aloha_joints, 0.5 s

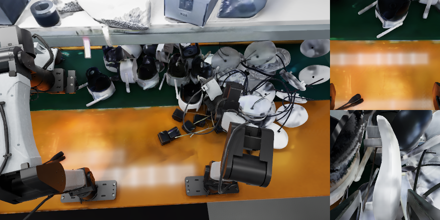R joints -15 78 29 15 -17 -44, 366 -277 104, 84 8 -54, 37 -81 45, 47. L joints 12 76 97 -85 6 11, 270 271 308, 45 0 -89, 0 -100 0, 98. Camera -143 -39 829, 51 -3 -86, -5 -100 1
[0.208, 1.329, 1.697, -1.478, 0.099, 0.188, 1.00, -0.261, 1.363, 0.508, 0.256, -0.294, -0.761, 0.48]

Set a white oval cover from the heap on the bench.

[0.095, 1.267, 1.595, -1.410, 0.044, 0.078, 0.58, -0.264, 1.365, 0.507, 0.258, -0.295, -0.763, 0.02]
